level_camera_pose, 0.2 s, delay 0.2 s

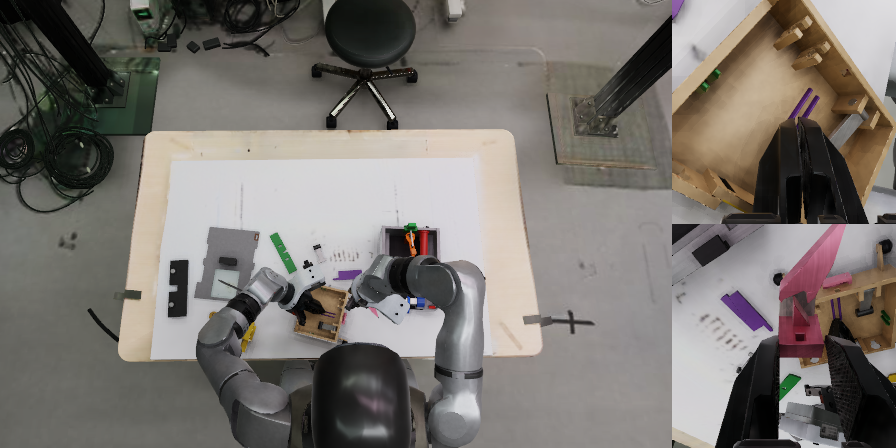R 59 988 161, -12 99 3, -52 -3 -85, 24. L -21 1091 146, 67 71 -22, 32 -54 -77, 0. Camera 1115, 1 95 31, 100 -1 0
R515747290488599503448497415024 L495773287567571478532446423000

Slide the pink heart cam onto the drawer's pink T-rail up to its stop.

R513757290487599501469497405000 L496770289569570480531447421000
